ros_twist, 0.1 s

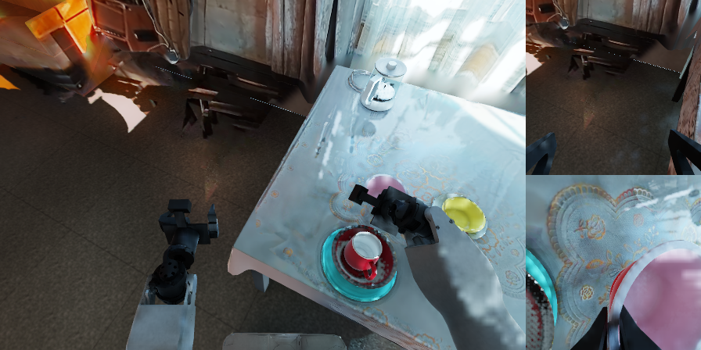R 467 -237 115, 53 -3 -85, 75 -45 48, 9. L 446 253 144, 93 1 -37, 1 -100 0, 89. Base. Head 0 57. Camera 154 58 763, 54 3 -84, 1 -100 -2

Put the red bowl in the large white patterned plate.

right_twist: {linear: {x: -0.156, y: -0.173, z: 0.004}, angular: {x: 0.06, y: 0.02, z: -0.48}}
right_gripper: {position: 0.000}
left_twist: {linear: {x: 0.000, y: 0.000, z: 0.000}, angular: {x: 0.00, y: 0.00, z: 0.00}}
left_gripper: {position: 0.090}
cmd_vel: {linear: {x: 0.000, y: 0.000}, angular: {z: 0.00}}
head: {pan: 0.00, tilt: 0.00}
